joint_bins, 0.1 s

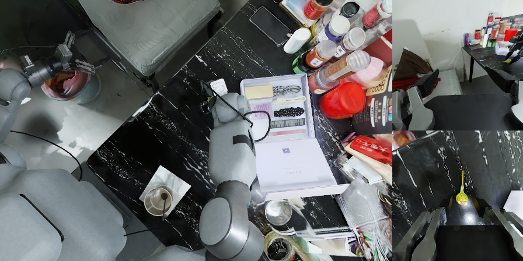R joints -123 -78 64 82 102 -30 -27, 546 -13 17, 10 25 -96, 93 -36 0, 50. L joints 99 -64 -72 -133 -38 31 26, 417 349 150, 94 -22 -28, -23 -97 -1, 100. Camera 355 -130 1197, 7 7 -100, 70 -71 0

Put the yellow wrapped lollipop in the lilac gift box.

128 128 128 128 128 128 128 119 128 128 128 128 128 128 128 255
